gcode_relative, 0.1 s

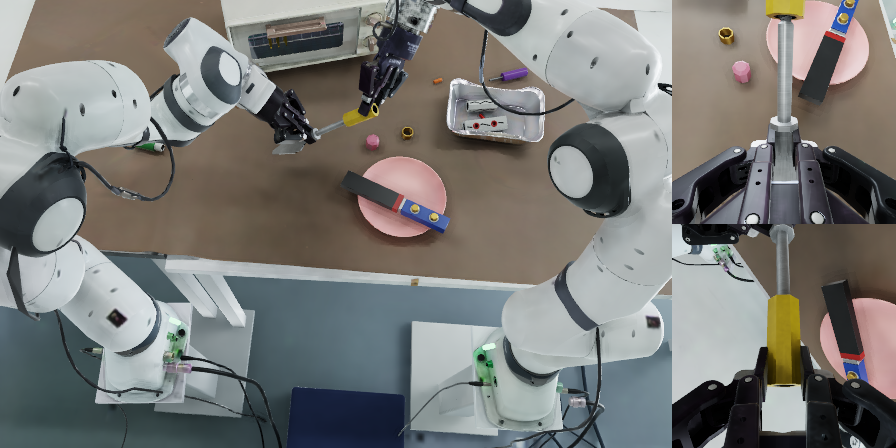R 398 -40 214, -63 33 -70, 45 -58 -67, 26. L 390 77 115, -9 -65 -75, -99 2 10, 17. Camera -223 -1 1111, 38 1 -92, 7 -100 2

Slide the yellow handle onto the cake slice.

T1 G91 G1 X0.1 Y1.4 Z-1.6 A-0.1 B2.3 C-1.8 S0.3
T2 G91 G1 X0.0 Y0.0 Z0.0 A0.0 B0.0 C0.0 S0.0
